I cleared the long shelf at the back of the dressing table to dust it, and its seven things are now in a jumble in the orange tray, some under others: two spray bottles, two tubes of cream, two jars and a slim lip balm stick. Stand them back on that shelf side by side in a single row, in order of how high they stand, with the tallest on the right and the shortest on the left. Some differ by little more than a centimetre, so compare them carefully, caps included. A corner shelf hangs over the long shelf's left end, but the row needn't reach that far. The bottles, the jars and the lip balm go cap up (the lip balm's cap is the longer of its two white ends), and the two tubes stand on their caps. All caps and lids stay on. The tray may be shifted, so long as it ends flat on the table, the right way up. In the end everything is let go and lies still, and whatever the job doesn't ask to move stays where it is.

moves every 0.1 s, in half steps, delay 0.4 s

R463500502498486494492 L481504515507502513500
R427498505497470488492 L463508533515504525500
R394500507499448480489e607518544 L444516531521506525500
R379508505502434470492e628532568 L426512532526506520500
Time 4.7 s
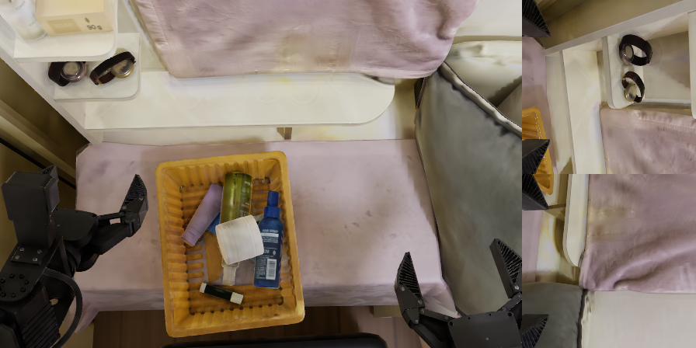C575 R557684281486527595599499515108e574632142 L444686303510559580599499488108e422673183

R383516502506428467493 L411508507522502496500e461432430
R395518501506430467495 L404490490521500472500e505452424
R411526501505432465495 L413486477514494465500
R416526502507432465500 L437488471505490465500
R424534504509432464495 L469490483501494481500
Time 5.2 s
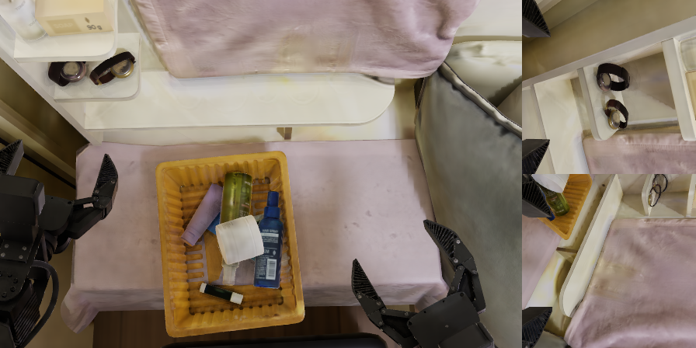C575 R535687281455534582583482553096e591636151 L431684312505541591598516487108e407662174

R430538502509432464500 L482500496
R438544502509434463500
R439544506511436462500
R449542509509452473500
R456536512507468481500
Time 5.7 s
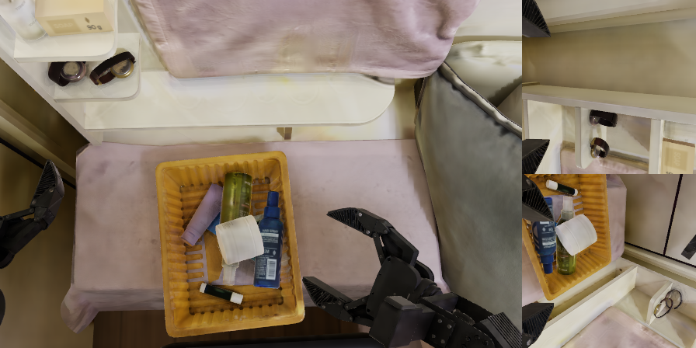C575 R512696278427552545527462588090e611648181 L417681309511531594599493491108e411657163

R472522505502484491500
R486502504
hold
hold
hold
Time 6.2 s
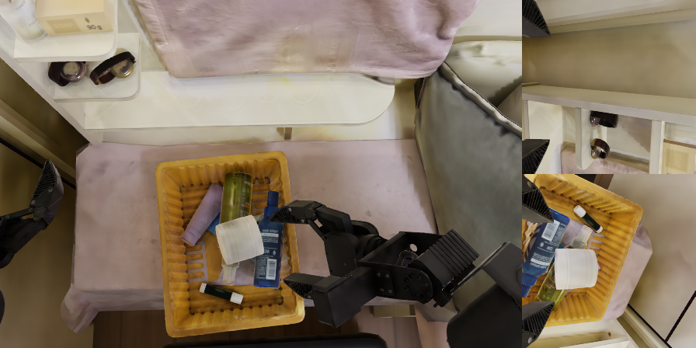C575 R500708278429569516478456587088e612658209 L417681309511531594599493491108e411657163

R479512499501500504490
R457522501503500510490
R451532503502500508492
R458536507
R467528507
R474520505
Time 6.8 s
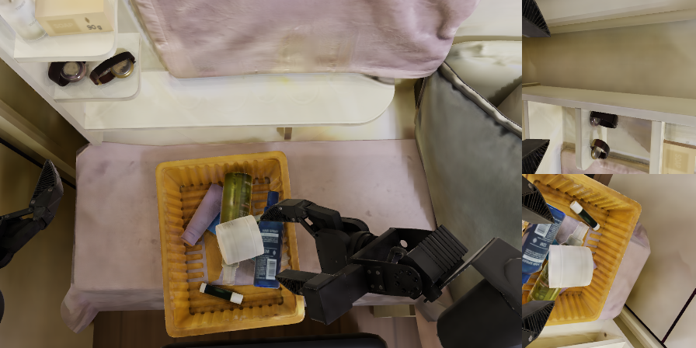C575 R497709279428567516478455586084e609661211 L417681309511531594599493491108e411657163

R483514505
R486510504
R493506504500500500487
R496502501500500500487
R498500501500500500471
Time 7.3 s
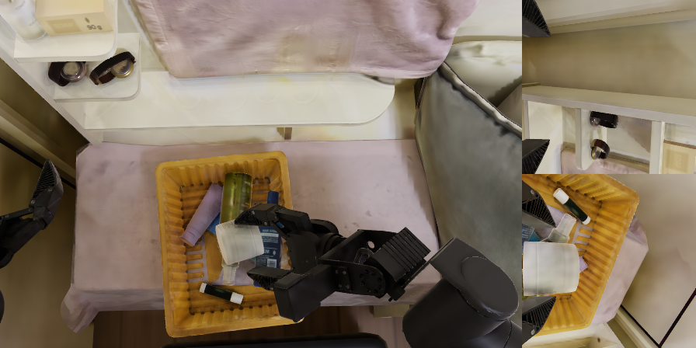C575 R488716280426566517479454586079e602667212 L417681309511531594599493491108e411657163

R498500501500500500477
R500500500500500500485
R500500500500500500485
R500480500500500500485
R502458499
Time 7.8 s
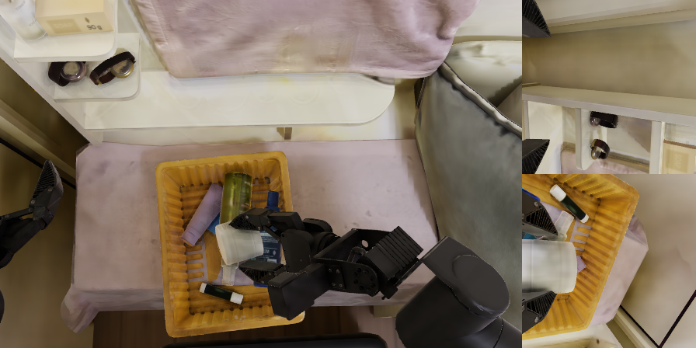C575 R487717281426566516478454586062e600668213 L417681309511531594599493491108e411657163

R499440504
R499436504
R499456504
R499480504
R501496502
R501496502
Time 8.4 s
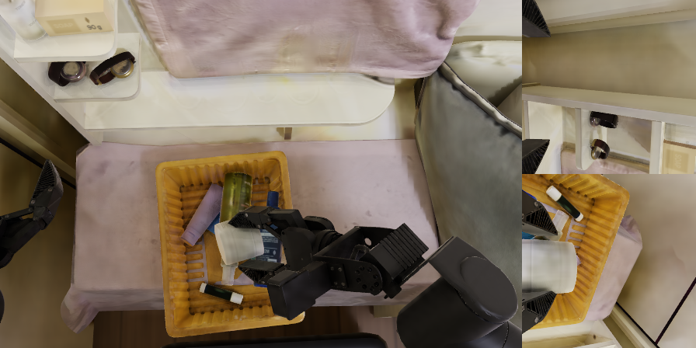C575 R487710280427566516478455587063e601667213 L417681309511531594599493491108e411657163

R501496502
R501496502
hold
hold
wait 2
R494486516514492490490
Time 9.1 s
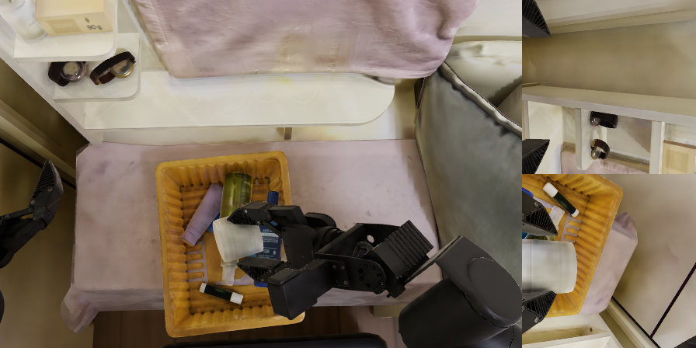C575 R487706281426566516478454586063e601667214 L417681309511531594599493491108e411657163

R490474532526484481490
R475472552540476471490
R468480566550470464490
R461488572552464461490
R462494576553464459490
R461496579553466459490
R460498577553466459490
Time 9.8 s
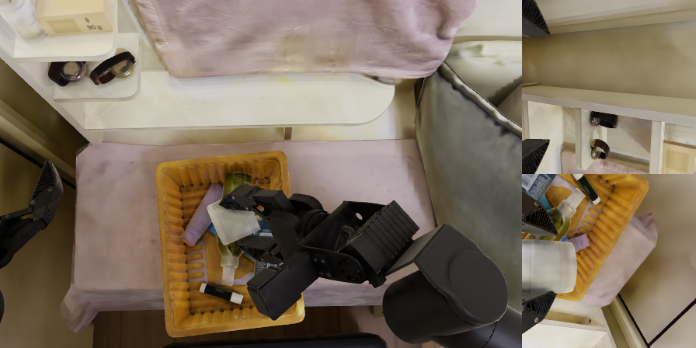C575 R485703289436574523459442571063e597667225 L417681309511531594599493491108e411657163

R458500577553464457490
R458502577553464457490
R458502577551466459490
R460506575549466460490
R462506566542470464490
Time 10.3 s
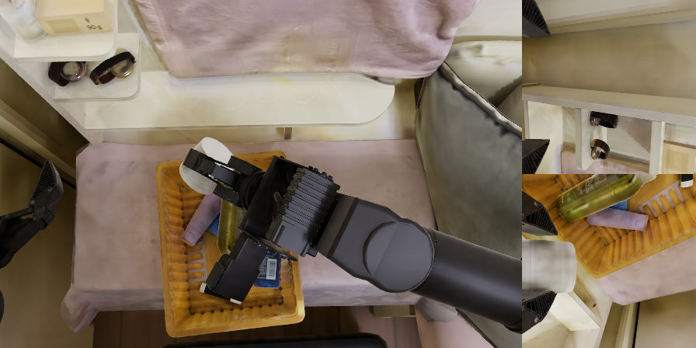C575 R476702308455578543421443521063e586664248 L417681309511531594599493491108e411657163

R466506559537474469490
R472506549531478475490
R478510541527482478490
R481510536522486482490
R482512527519488485490
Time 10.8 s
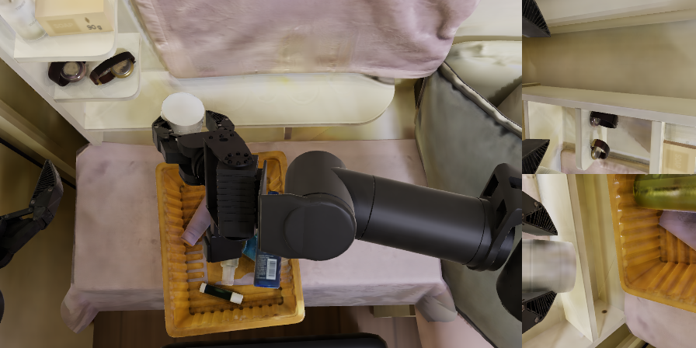C575 R466703326465569563406475476063e574656265 L417681309511531594599493491108e411657163

R485512523515490488490
R490518517510492491490
R494510510505496495490
R499504504
hold
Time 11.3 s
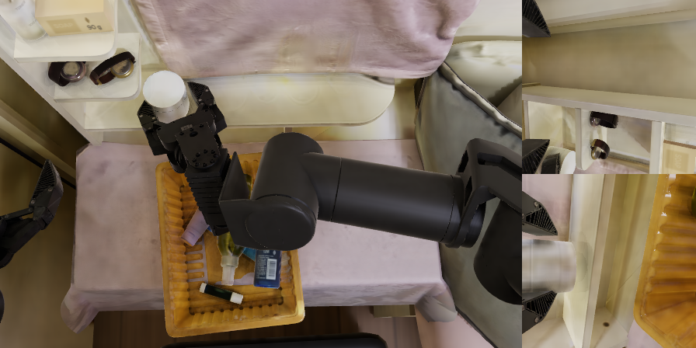C575 R460705335466560572409497459063e566651270 L417681309511531594599493491108e411657163

hold
hold
hold
hold
hold
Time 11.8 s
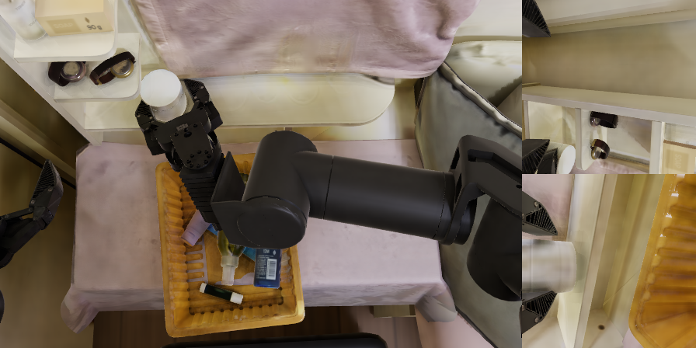C575 R459707337466559573410501457063e564651271 L417681309511531594599493491108e411657163

hold
R502500501505500503490
R504502499507500504490
R504510493505500503490
R502504493507500504490
R501504496505500503490
R501510496
R498508499
R498506501
R499510498
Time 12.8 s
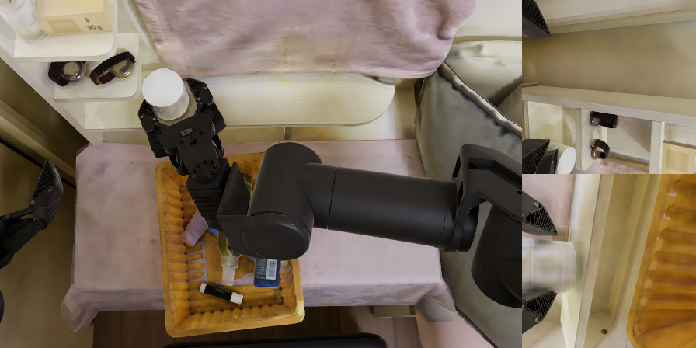C575 R460707337465554576410502457063e565653269 L417681309511531594599493491108e411657163

R501512498
R501514498
R500500500
R500500500
hold
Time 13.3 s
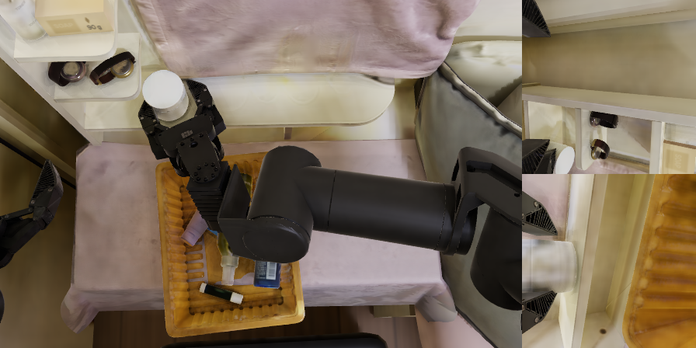C575 R460708337464553577410501457063e565653269 L417681309511531594599493491108e411657163

hold
hold
R500502500501500502515
R500500500501500502515
R502500499500500500512
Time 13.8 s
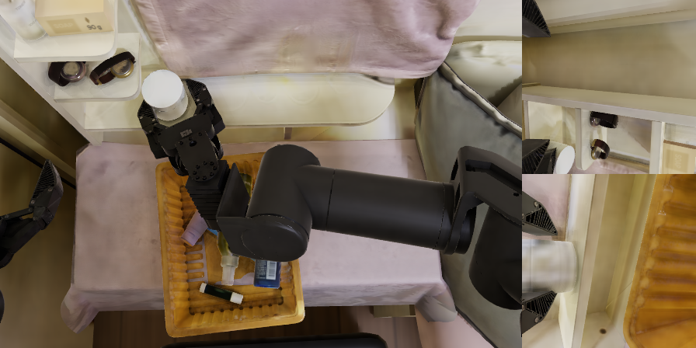C575 R459708337465554577410501457063e565653269 L417681309511531594599493491108e411657163

R502500501500500500505
R510492483
R517484462
R524476442
R530470432496496501500
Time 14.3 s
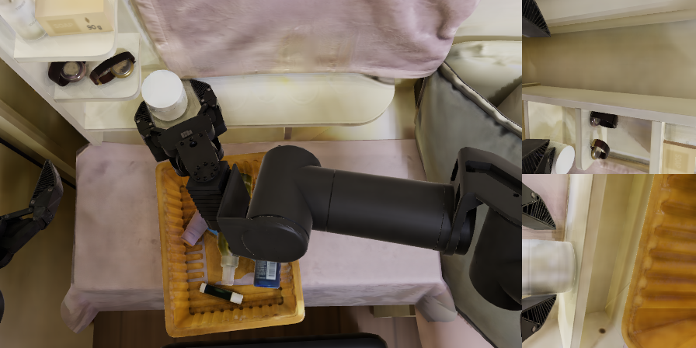C575 R459708337464554577410501457075e566653268 L417681309511531594599493491108e411657163

R538458426474486505500
R548446425454480506500
R551436449452488500500
R546448457452496492500
R543470460450506484500
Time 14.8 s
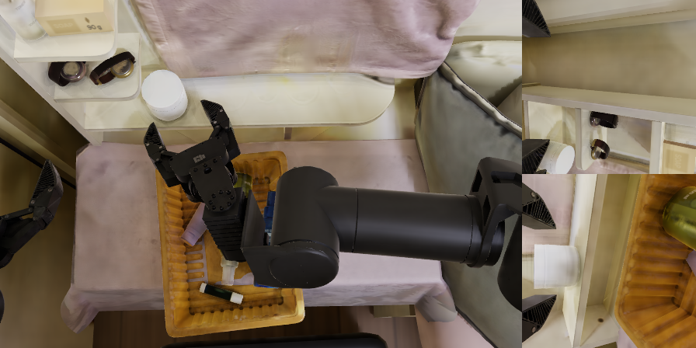C575 R465704324462558572411498455076e574653267 L417681309511531594599493491108e411657163

R545490465448516476500
R535516468453530471495
R530532471456540468495
R521556470461546469500
R517572477469552471500
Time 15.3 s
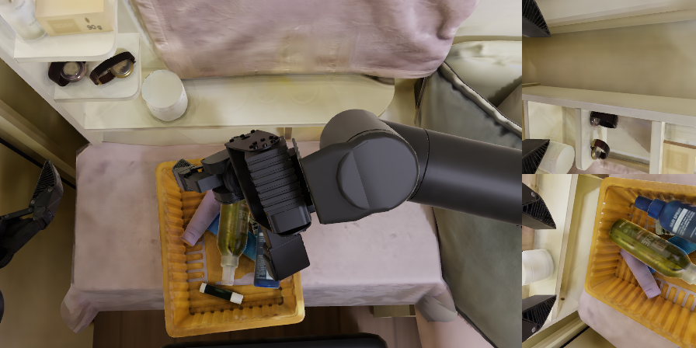C575 R478696307466587534411482457076e583642271 L417681309511531594599493491108e411657163

R509572479480540480500e464506505
R502566485488526487500e480492510
R509534502497512490500
R501510498
hold
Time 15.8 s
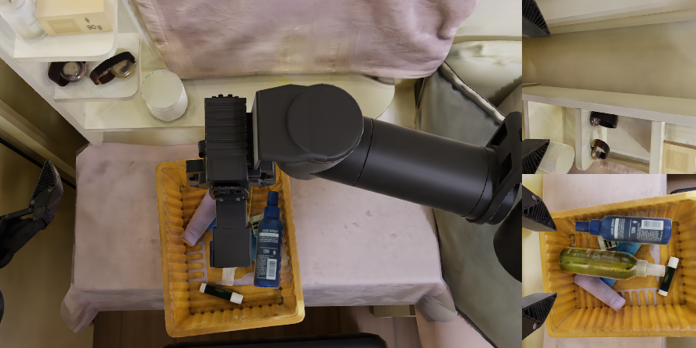C575 R485707300498600508400498500072e571645274 L417681309511531594599493491108e411657163

hold
hold
R499530498500498494487
R499558496501498487487
R503570495499500490490
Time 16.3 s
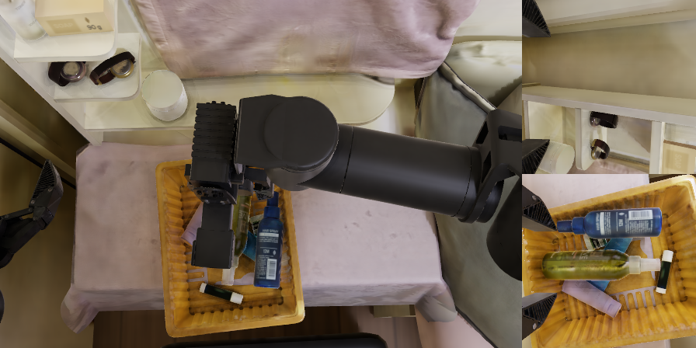C575 R486713299504600505400503509072e568644274 L417681309511531594599493491108e411657163

R505568497e488500501
R508554500e495494503
R509538504
R503526503
R502522499
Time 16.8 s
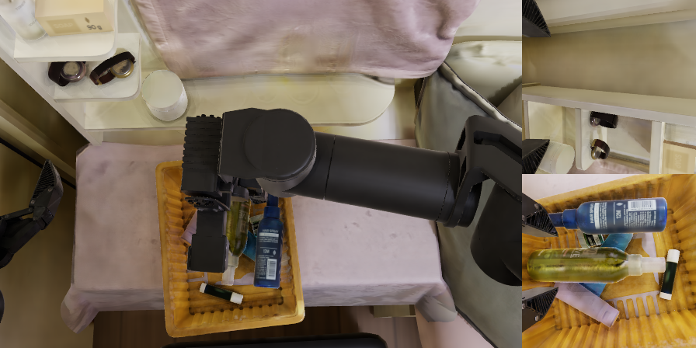C575 R486724299508600505401508508060e564646274 L417681309511531594599493491108e411657163

R501512498498500501491
R501506498498500501491
R502502499500500500475
R502502499500500500479
R500502500500500500485e500490506
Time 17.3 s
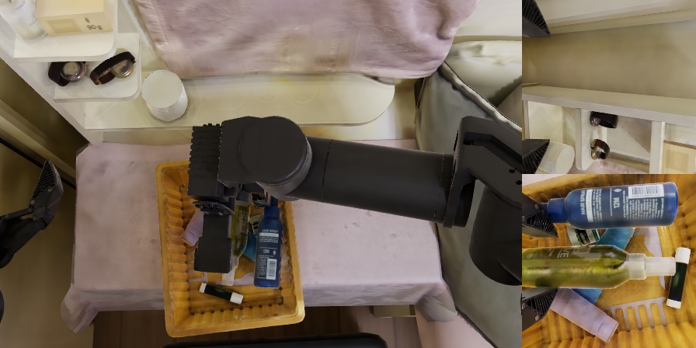C575 R487731300509599505401509508058e563646274 L417681309511531594599493491108e411657163

R500504500500500500485e498488507
R502480499500498500485
R502456499
R499436502
R493428506
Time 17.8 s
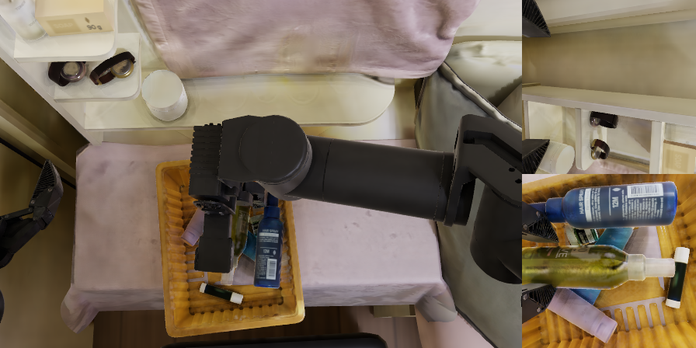C575 R487732299509600505401508508047e563645275 L417681309511531594599493491108e411657163

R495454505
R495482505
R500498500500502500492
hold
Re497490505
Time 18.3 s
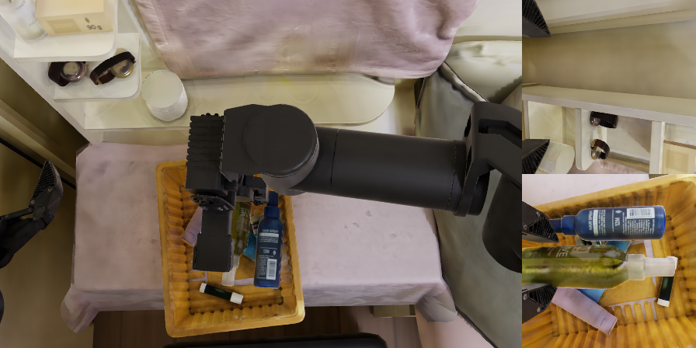C575 R487721299509599504401509507043e565641277 L417681309511531594599493491108e411657163

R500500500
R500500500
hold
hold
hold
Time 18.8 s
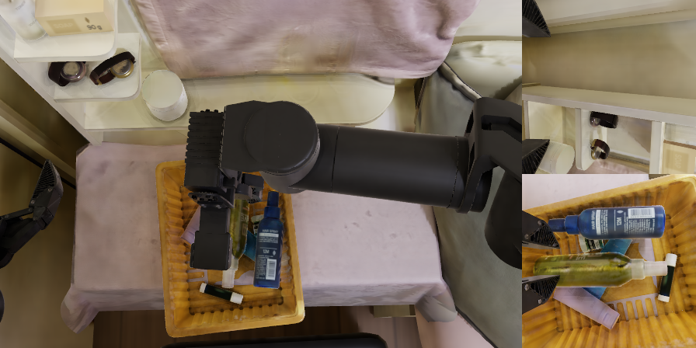C575 R487720299509600505401508508032e566640277 L417681309511531594599493491108e411657163

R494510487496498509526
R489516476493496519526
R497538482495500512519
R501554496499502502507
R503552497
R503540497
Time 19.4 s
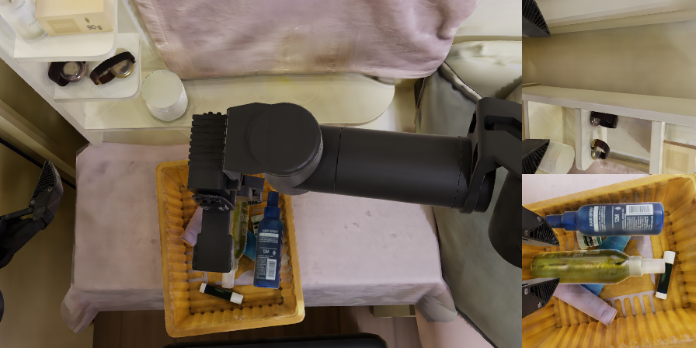C575 R486721298504600504400504507045e566641277 L417681309511531594599493491108e411657163

R500526500
R500520500
R502512499500500500493
R504508499500500500493
R502504499500500500475
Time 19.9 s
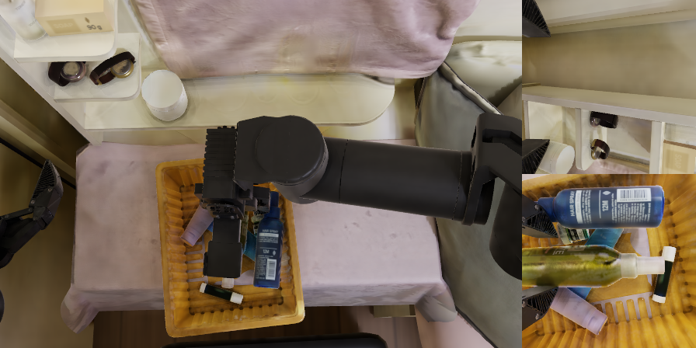C575 R486731296501600502400501507058e567644275 L417681309511531594599493491108e411657163

R502502499500500500478
R500502500499500498485
R500502500499500498485
R502482499498500501485
R502460499
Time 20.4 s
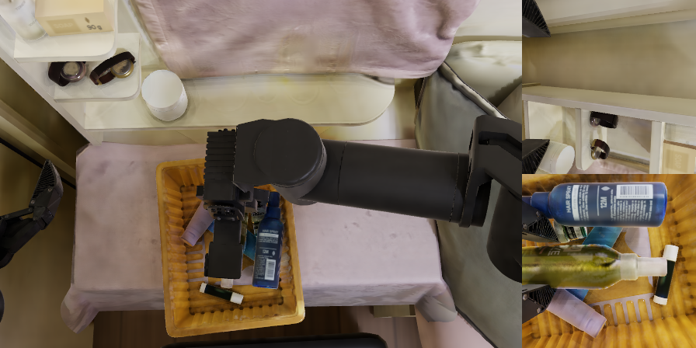C575 R486733296501600502400500507047e567645274 L417681309511531594599493491108e411657163

R497440505
R492432508
R494456508
R496482507
R499494502
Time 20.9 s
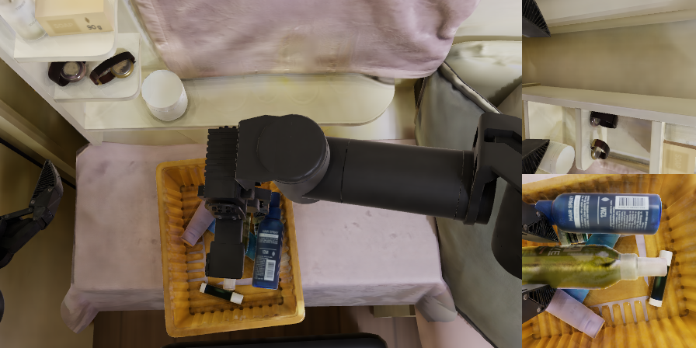C575 R487729295502600501400502507047e568644275 L417681309511531594599493491108e411657163

R497494503
R497494503
R497496503
R497496503
R499496502
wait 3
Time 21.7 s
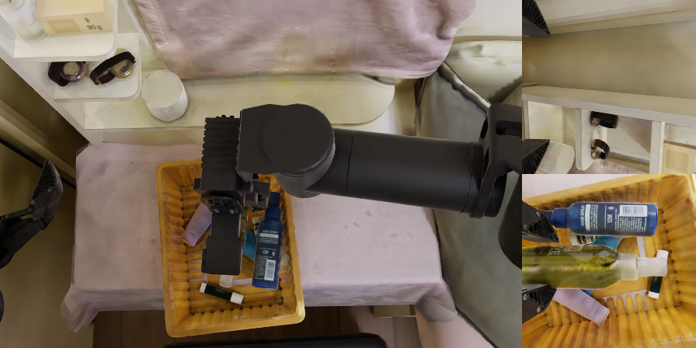C575 R486722296501600501400501507047e569641276 L417681309511531594599493491108e411657163

hold
R503486505500508506490
R507472511500516515490
R517466518499530527490
R524464521499542535490
R536464528499552544490
R537464530497556550490
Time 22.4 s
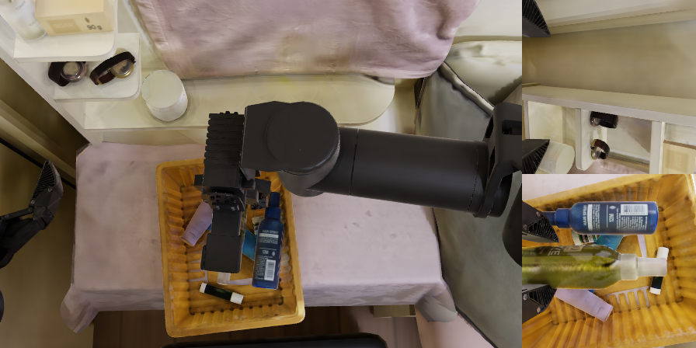C575 R486720297498600502401497511047e573641275 L417681309511531594599493491108e411657163

R546468531497560550490
R546470531497560550490
R546476527497558550490
R549478530498560548490
R551482528496560549490e549518402
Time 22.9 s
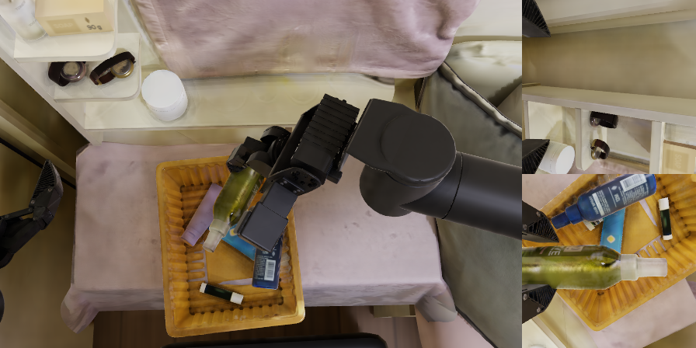C575 R492710306462592510423462551047e596644262 L417681309511531594599493491108e411657163

R548484526497558550490e537520405
R553488527497558550490
R555490527497558550490
R553492529499558550490
R553494529499558550490
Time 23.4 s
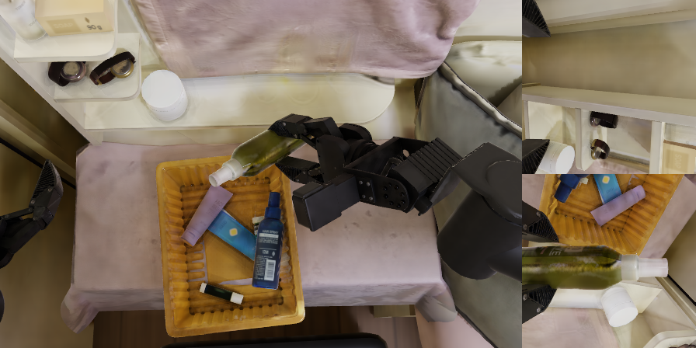C575 R503701316436566539485439578047e613648239 L417681309511531594599493491108e411657163

R555500529497558550490
R557502528497558550490e455560425
R553504527498552546490e445562432
R550506526499548544490
R545506523500542537490
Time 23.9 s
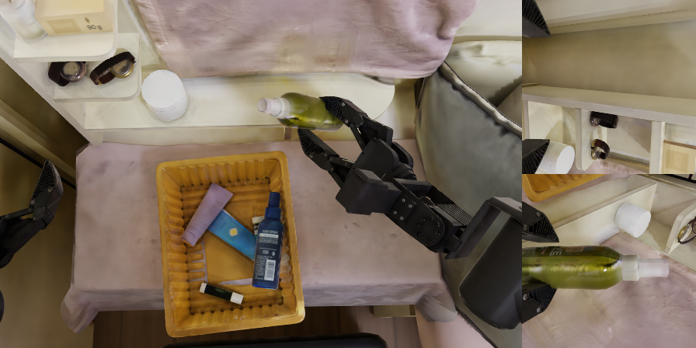C575 R517696326443536574554449567047e614654221 L417681309511531594599493491108e411657163

R539508521499538533490
R534508518499532529490
R529508517500528525490
R528510513501524520490
R524508512501520518490
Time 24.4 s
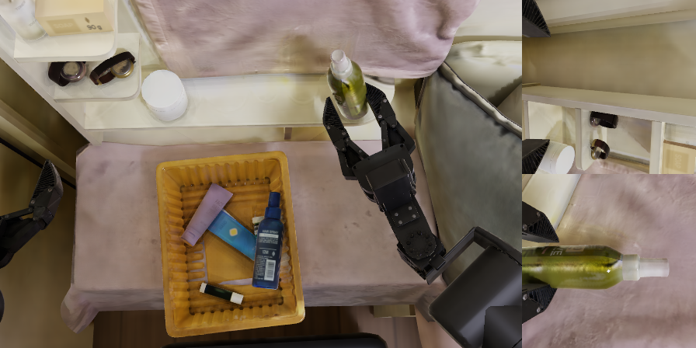C575 R530696334469519593591479534047e601667207 L417681309511531594599493491108e411657163

R520516511500516515490
R515516510501512512490
R508510506502506506490
R503500503
R501496502
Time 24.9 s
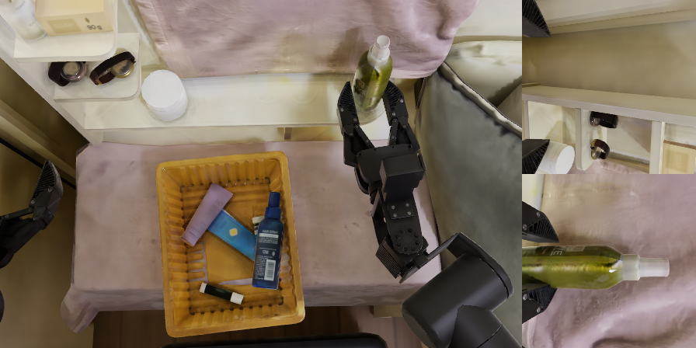C575 R537699338488515598599498513047e590673204 L417681309511531594599493491108e411657163

hold
hold
hold
hold
hold
hold
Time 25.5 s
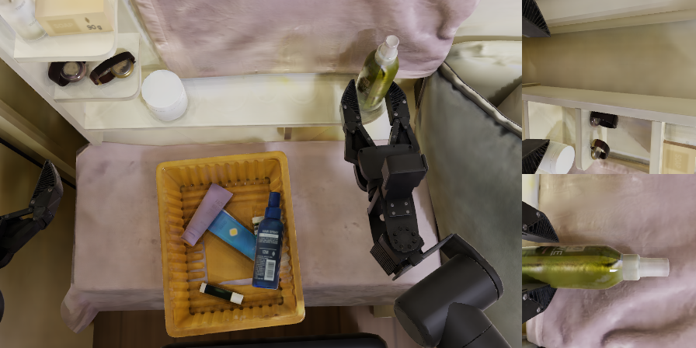C575 R538700339491514599600502509047e587675203 L417681309511531594599493491108e411657163

R499504498
R501508498501500498490
R501512498
R499516496499498498490
R495512497
R496510499
R496508499
R498510499
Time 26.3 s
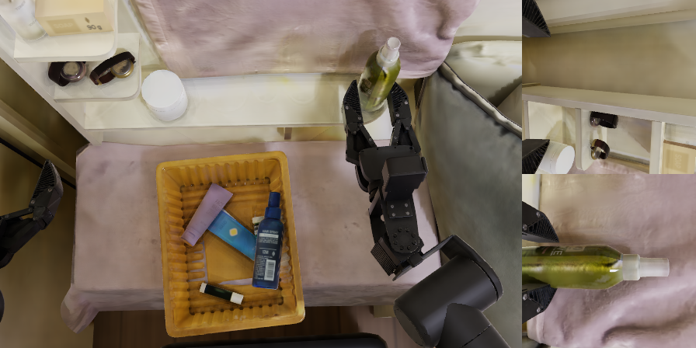C575 R539701339491513599600500509047e587675203 L417681309511531594599493491108e411657163

R497514497
R497516497
R497520497
R500500500500500500490
hold
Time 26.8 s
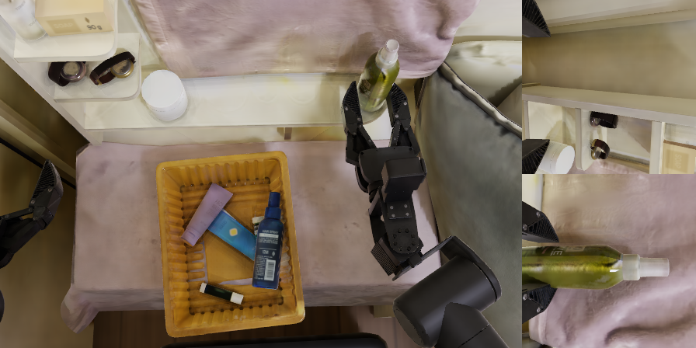C575 R539702339491512599600500509047e587675204 L417681309511531594599493491108e411657163

hold
hold
hold
R500502500500500500515 L535514491496500486487
R500502500500500500515 L570526483493500473487
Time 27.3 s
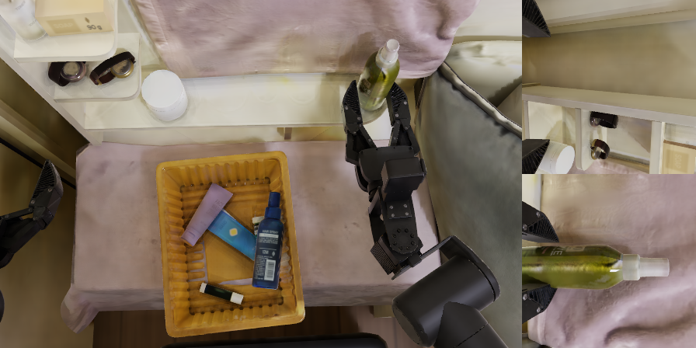C575 R539702340491511599600500509047e586675204 L417681309511531594599493491108e411657163

R500502500500500500512 L609540473483506465482
R500502500500500500505 L626546469475512461488
R501500479 L634542468470520465488
R504496460 L634542467467524467492
R504490439 L631538465461530477490
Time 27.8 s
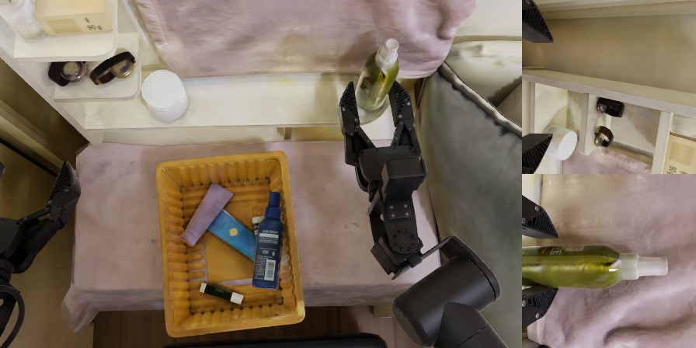C575 R539702340491511599600500509058e587675203 L426685306515534593598480491097e414658163

R506486428 L629542464454536483493
R506464436497500505500 L609530473454536491490
R506444447496502507500 L592524480456534497493
R517414471494506510500 L579518485457534503493
R526406487492506510500 L572522481455534508495e435482662
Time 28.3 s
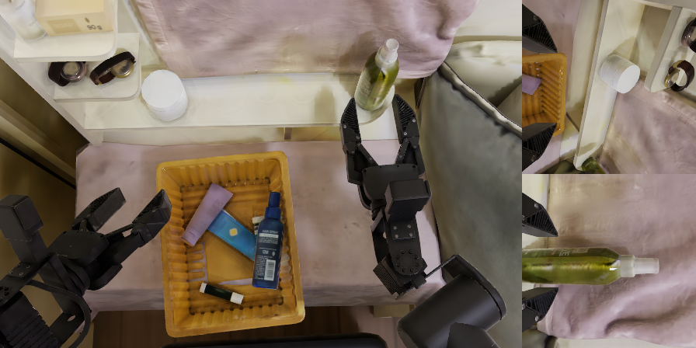C575 R540700331491511599600500509060e590672198 L461698295545555570585449485080e414665173

R532416504497506505500e516486490 L562526477448534516500e442460671
R536444511498506499500e507494496 L557532472444534521500
R523474508 L547532481456526520500
R509486504 L532532489470518518500e508466601
L519518495486508508500e500476554
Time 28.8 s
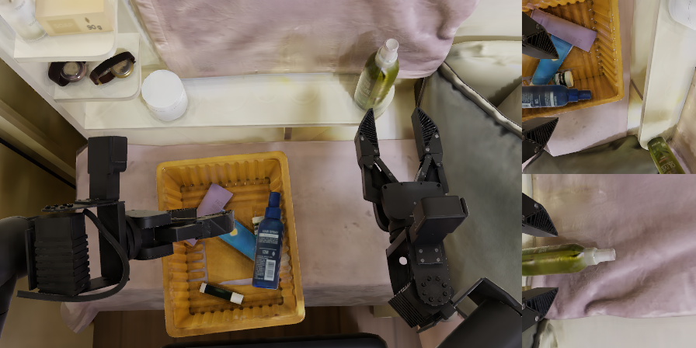C575 R544684322494516599600507505060e597666190 L483705287559577524581443485069e406670210

L502506501
hold
hold
hold
L518522489498502507491
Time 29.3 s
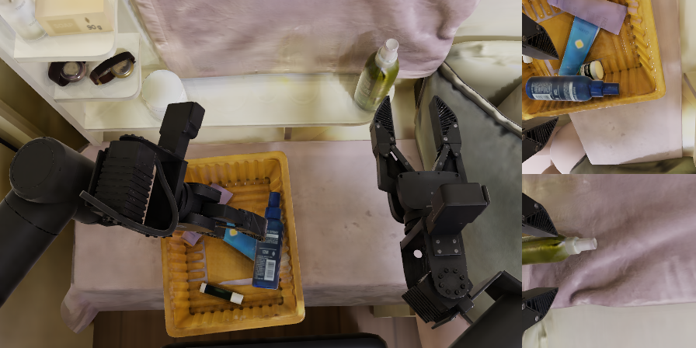C575 R547679324496517599600507503060e598666189 L492711283550586490585449488068e405663237

L534544481495504512491
L541554477495506505493e523506517
L536556486e514502513
L521546492
L518534491
L514524492
L511518493
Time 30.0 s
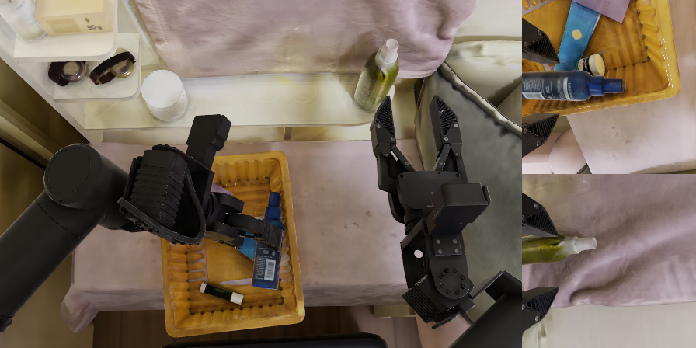C575 R547678324496517599600507503060e598665189 L498720281546588488587453487060e409665239

L507508496500500500485
L505504497500500500485
L503504497500500500469e493492506
L499504498498500501476e492492508
L495506497499500502484
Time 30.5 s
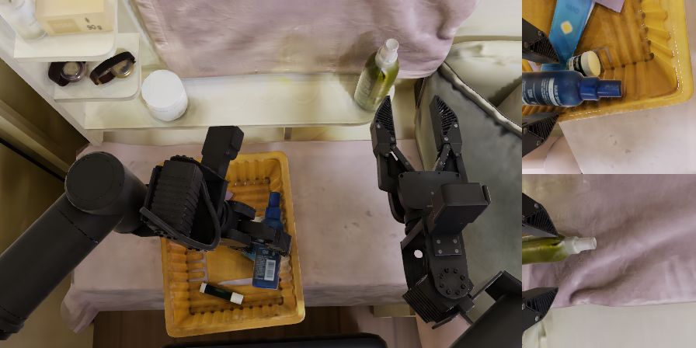C575 R547678324496517599600507503060e598665189 L501727280545588488587453487058e412666239

L498506499501500502486
L498484499501500502486
L498462499501500502486
L502442499
L504436501
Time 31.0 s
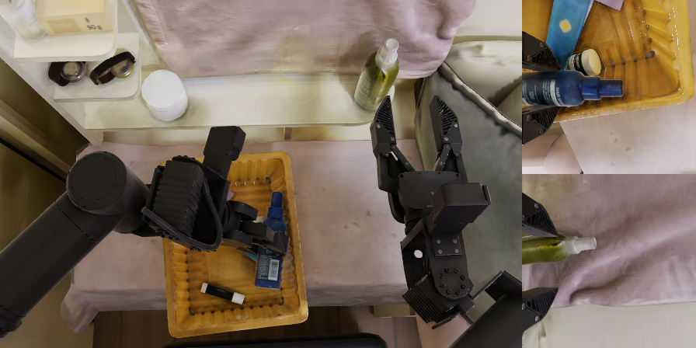C575 R547678324496517599600507503060e598665189 L502727279546588487587453487041e411665240

L503460503e482478517
L503484503e485482514
hold
L504496499
L504496499
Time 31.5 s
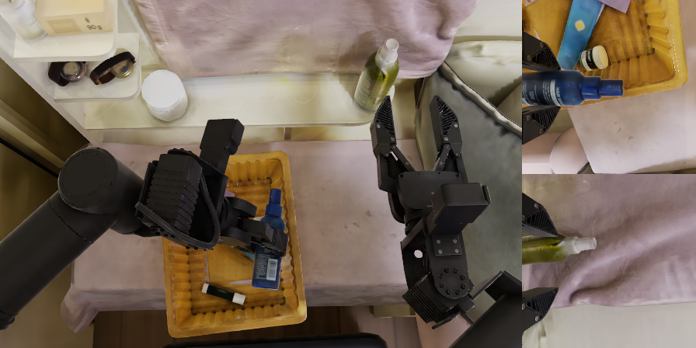C575 R547678324496517599600507503060e598665189 L501717279545589487588454488041e409664241

L504496499
hold
hold
hold
hold
